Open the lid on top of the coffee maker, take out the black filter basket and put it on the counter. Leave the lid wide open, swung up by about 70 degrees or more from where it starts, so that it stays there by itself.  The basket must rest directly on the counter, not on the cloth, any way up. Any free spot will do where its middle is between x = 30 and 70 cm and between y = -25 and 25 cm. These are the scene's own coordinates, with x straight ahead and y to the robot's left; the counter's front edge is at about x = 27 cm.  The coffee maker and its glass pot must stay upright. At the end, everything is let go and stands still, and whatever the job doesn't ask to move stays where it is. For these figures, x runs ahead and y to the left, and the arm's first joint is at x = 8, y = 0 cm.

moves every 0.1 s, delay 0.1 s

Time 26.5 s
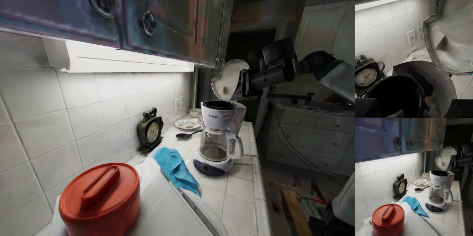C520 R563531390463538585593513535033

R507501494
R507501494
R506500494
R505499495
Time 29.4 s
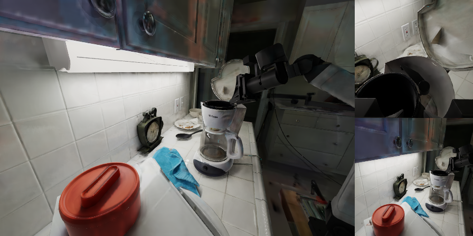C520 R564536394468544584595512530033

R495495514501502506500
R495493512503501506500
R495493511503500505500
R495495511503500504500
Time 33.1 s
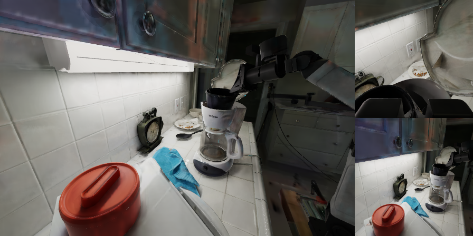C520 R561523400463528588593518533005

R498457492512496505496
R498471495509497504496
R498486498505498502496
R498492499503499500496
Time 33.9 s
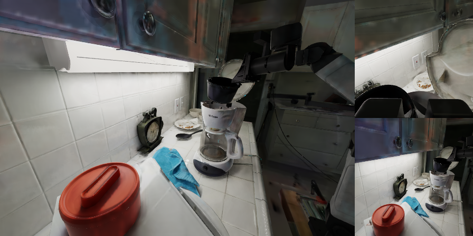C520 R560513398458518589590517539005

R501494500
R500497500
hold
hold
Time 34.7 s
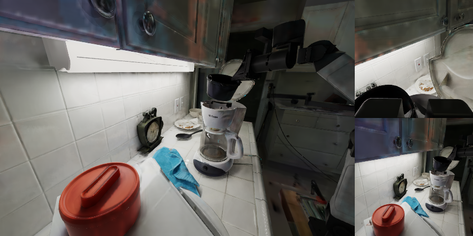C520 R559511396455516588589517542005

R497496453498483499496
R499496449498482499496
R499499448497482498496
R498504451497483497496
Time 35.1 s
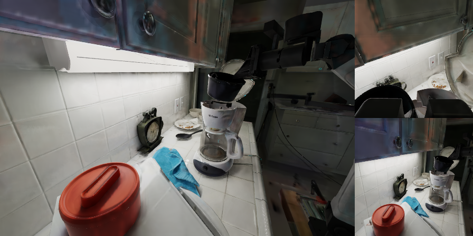C520 R556508384442515580581518556005

R496511452496482495496
R496516452496482495496
R497518455495483494496
R497526457495484494496
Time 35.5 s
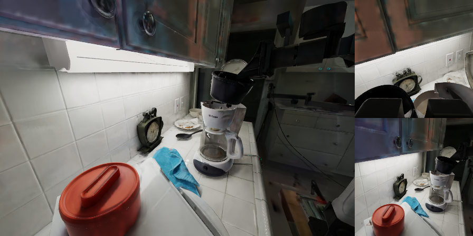C520 R553509368427517566568518571005

R498531459496485495496
R498537460496485494496
R497536467497487496496
R496533475498489499496
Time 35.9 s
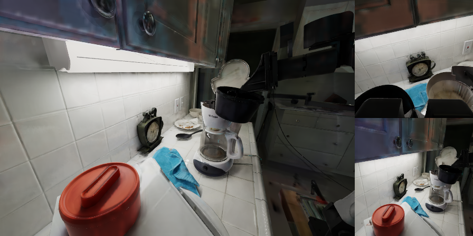C520 R552521356420527553558517579005

R497536480499491499496
R498523487500494500496
R497521487500494501496
R497523487500494502496
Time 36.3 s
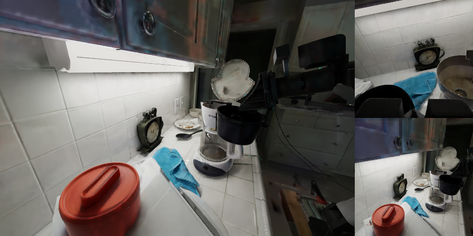C520 R551532352418531547554517583005

R498534484499493500496
R499526487499494500496
R498525488499494500496
R497527488500494501496
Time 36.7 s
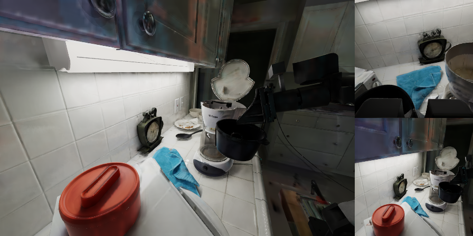C520 R550542348416534542550517585005

R498536485499493500496
R499526487499495500496
R498526490499495500496
R498527490500495501496
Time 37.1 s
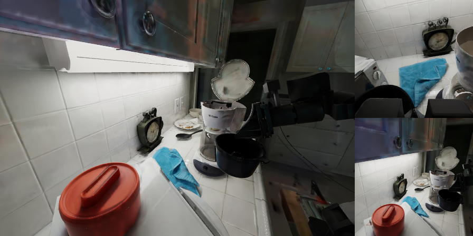C520 R549553345415537537546517587005

R499536489499495500496
R499542489499495498496
R498541492499496499496
R499538494499497500496
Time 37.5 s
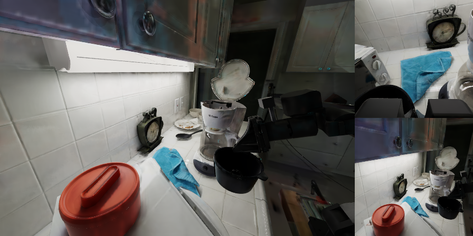C520 R548565343415540533543517589005

R499538496
R499535497500498501496
R499529497
R499525498
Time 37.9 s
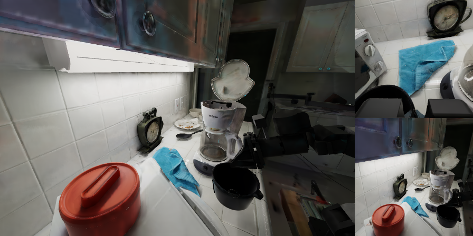C520 R548580342416544532543517589005

R499520498500498503496
R500517498500498503496
R501513498
R501511498
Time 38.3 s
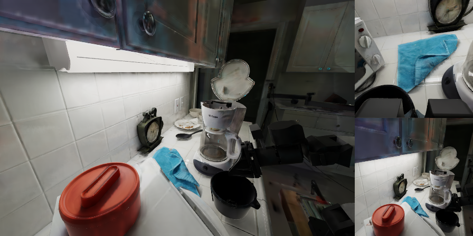C520 R547587342415544531542518589005

R502511498
R502510498
R503510498
R503510498
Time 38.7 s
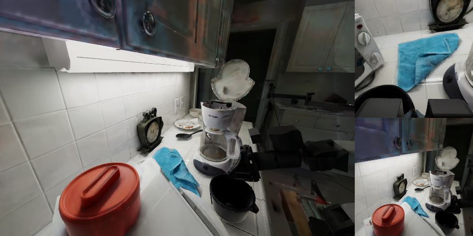C520 R547591341415543530541518589005

R503511499
R504509499
R504506498
R503504498
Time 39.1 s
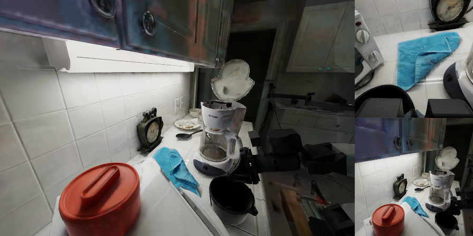C520 R547593341414542530541518590005

R503504498
R504504498
R504505498
R504505498
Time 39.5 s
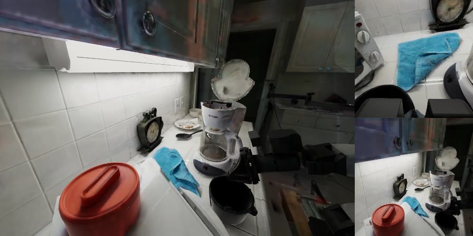C520 R547593341414541530540518590005

R503502498
R502501499
hold
hold
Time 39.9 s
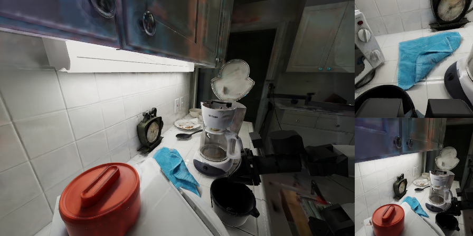C520 R548593341414541530540518590005

hold
R501501501500501499533
R500501501500501499533
R500500501500501499528
R500501501500501499507
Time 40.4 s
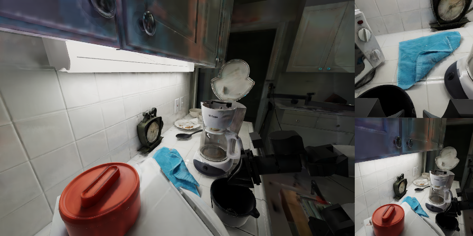C520 R548593341414541530540518590035

R501501501
hold
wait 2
R502496500
R504492499
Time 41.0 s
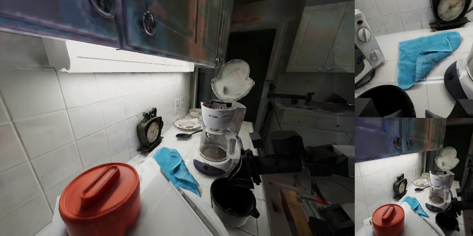C520 R548593341414541530540518590038

R509481497
R513470496
R519462494501500501537
R524461492500499500537
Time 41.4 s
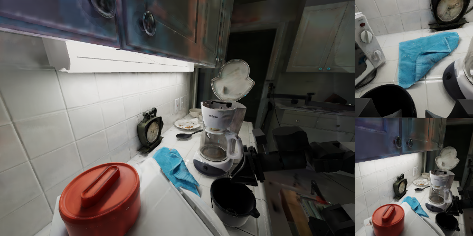C520 R550588340414542530540518590043

R530466490499500498525
R534471489499500497500
R526486490498499496500
R517498494498499495500
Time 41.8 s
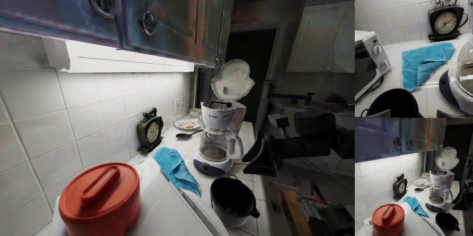C520 R557574338413537532540518590075

R508507496498498494500
R504509497498498495500
R501504498499498497500
hold
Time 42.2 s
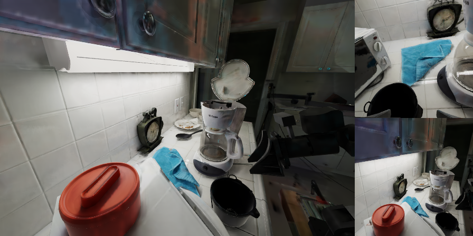C520 R561575337414541531541518589074

hold
hold
hold
hold
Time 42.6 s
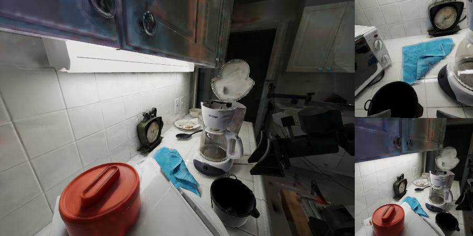C520 R561575337414542530540518590074

hold
hold
hold
hold
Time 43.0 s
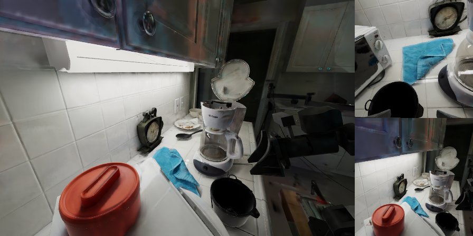C520 R561575336414542530540518590074

hold
hold
hold
hold
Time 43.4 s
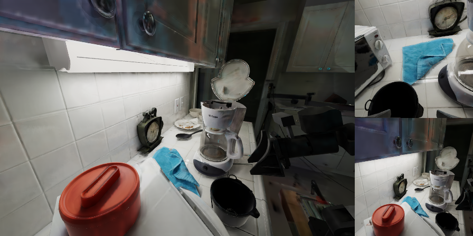C520 R561575336414542530540518590074

hold
hold
hold
hold
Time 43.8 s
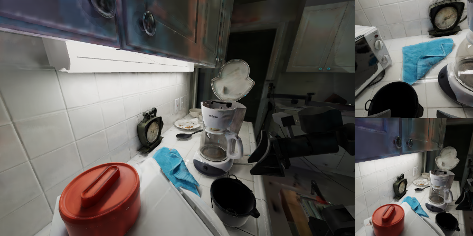C520 R561575336414542530540518590074

done
